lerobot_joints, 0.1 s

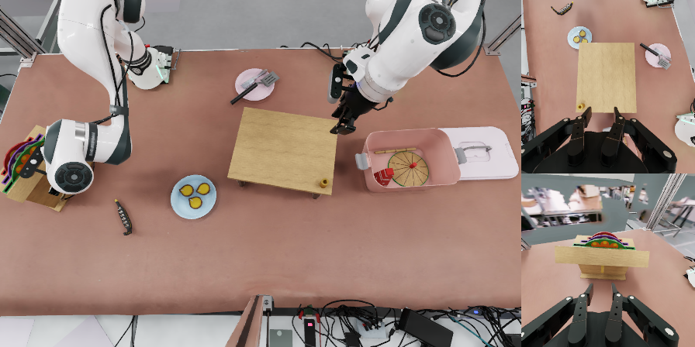R joints 51 36 -55 -97 -13 101 111, 577 -628 259, -28 -67 -69, -94 34 4, 40. L joints -18 -4 -8 -112 -14 110 79, 475 236 382, -5 -24 -97, -98 18 0, 50. Camera 869 35 1046, -34 -2 -94, 0 100 -2
{"right_j1.pos": 50.6, "right_j2.pos": 36.5, "right_j3.pos": -54.8, "right_j4.pos": -96.9, "right_j5.pos": -13.2, "right_j6.pos": 101.5, "right_j7.pos": 110.9, "right_grip.pos": 45, "left_j1.pos": -17.7, "left_j2.pos": -4.5, "left_j3.pos": -8.3, "left_j4.pos": -111.8, "left_j5.pos": -14.1, "left_j6.pos": 110.4, "left_j7.pos": 78.8, "left_grip.pos": 57}

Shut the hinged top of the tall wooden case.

{"right_j1.pos": 49.1, "right_j2.pos": 39.2, "right_j3.pos": -54.5, "right_j4.pos": -99.1, "right_j5.pos": -12.0, "right_j6.pos": 105.9, "right_j7.pos": 114.4, "right_grip.pos": 45, "left_j1.pos": -17.7, "left_j2.pos": -4.5, "left_j3.pos": -8.3, "left_j4.pos": -111.8, "left_j5.pos": -14.1, "left_j6.pos": 110.4, "left_j7.pos": 78.8, "left_grip.pos": 56}
